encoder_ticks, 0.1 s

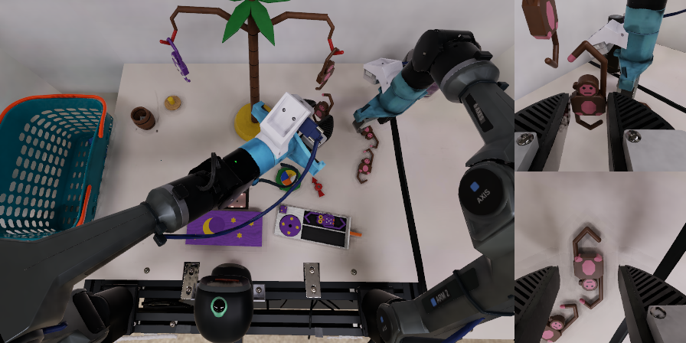R joints -5 122 -97 0 69 -25, 427 -314 38, 1 0 -100, 38 -92 1, 52. L joints -50 108 -65 0 -22 -1, 372 -138 178, 64 -72 -28, -75 -66 0, 30. Camera 140 -27 583, 28 1 -96, 1 -100 -1
1992,3434,948,2053,2832,1760,52,1475,3277,1314,2052,1799,2038,30

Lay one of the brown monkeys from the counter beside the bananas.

1993,3447,973,2052,2800,1760,47,1483,3300,1278,2070,1813,2025,26
